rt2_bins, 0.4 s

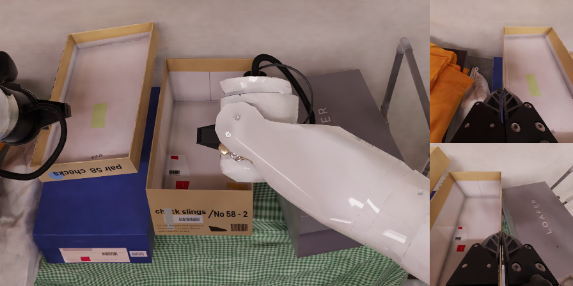R 611 -33 162, 52 -6 -85, -6 -100 3, 2. L 660 272 154, 55 -20 -81, -3 -98 21, 2. Camera 90 22 908, 58 0 -82, 0 -100 0

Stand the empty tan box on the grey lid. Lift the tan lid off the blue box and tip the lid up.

0 143 75 163 130 128 144 255 119 103 137 52 124 139 255
